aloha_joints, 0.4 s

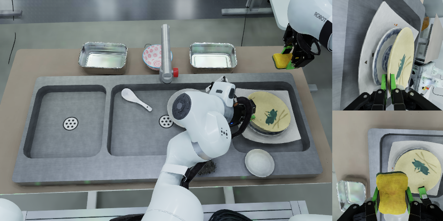R joints -9 -9 8 -117 2 109 85, 515 -406 233, 0 0 -100, -100 -7 0, 44. L joints 67 -62 -110 -97 -117 138 -12, 394 -308 85, 23 -74 -63, 23 -59 77, 5. Camera -4 4 878, 48 -3 -88, -4 -100 2
[1.175, -1.084, -1.916, -1.690, -2.040, 2.403, -0.206, 0.06, -0.150, -0.149, 0.142, -2.041, 0.030, 1.899, 1.489, 0.55]

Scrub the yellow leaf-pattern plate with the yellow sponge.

[1.190, -1.106, -1.932, -1.670, -2.071, 2.414, -0.195, 0.00, -0.150, -0.149, 0.142, -2.041, 0.030, 1.899, 1.489, 0.06]
